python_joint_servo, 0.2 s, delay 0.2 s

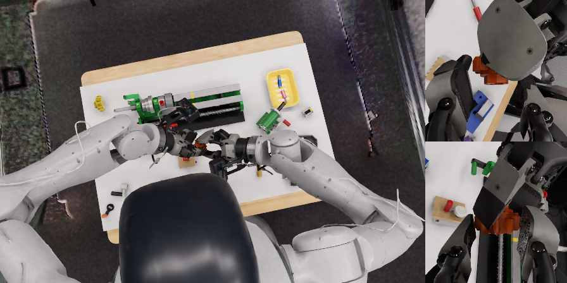R joints -83 -38 56 -114 -104 -31 -11, 318 -56 200, 29 86 -42, 80 2 60, 45. L joints 13 -56 7 -99 -9 -2 -40, 317 -39 203, -13 -65 -75, -75 -44 50, 42. Camera 155 -49 1361, 14 -3 -99, -20 -98 0
right.servo_j([-1.453, -0.662, 0.977, -1.995, -1.820, -0.547, -0.184])
right.gripper.move(0.045)
left.servo_j([0.223, -0.978, 0.129, -1.727, -0.164, -0.033, -0.704])
left.gripper.move(0.042)

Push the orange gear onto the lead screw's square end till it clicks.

right.gripper.move(0.058)
left.servo_j([0.223, -0.977, 0.130, -1.729, -0.165, -0.032, -0.705])
left.gripper.move(0.000)
